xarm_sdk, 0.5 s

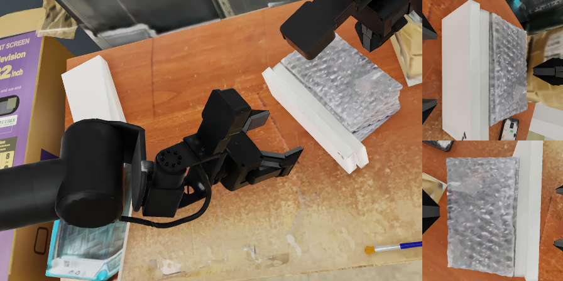R 462 -298 113, 0 2 -100, 83 56 1, 0. L 370 -144 51, 41 -65 -64, -85 -53 -1, 71. Camera 106 -225 739, 36 25 -90, -8 -95 -29
right.set_servo_cartesian([462.5, -297.7, 112.6, 179.4, -1.0, 124.1])
right.set_gripper_position(0)
left.set_servo_cartesian([370.0, -143.7, 51.2, -179.5, -49.9, -58.6])
left.set_gripper_position(565)

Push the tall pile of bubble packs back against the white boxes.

right.set_servo_cartesian([465.0, -299.5, 68.6, 179.7, -0.4, 124.6])
left.set_servo_cartesian([370.0, -144.5, 50.6, -179.7, -50.0, -58.4])
left.set_gripper_position(556)
